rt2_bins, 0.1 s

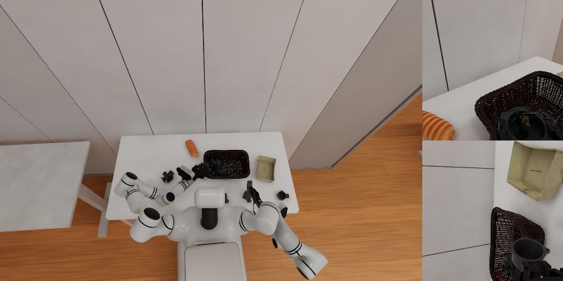R 231 -264 149, 90 25 -37, -36 -5 -93, 20. L 375 16 169, 68 -56 -47, -63 -77 0, 54. Camera -190 -2 1444, 51 -3 -86, -5 -100 0

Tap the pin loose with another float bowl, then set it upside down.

0 123 119 123 138 131 120 255 128 128 128 128 128 128 202
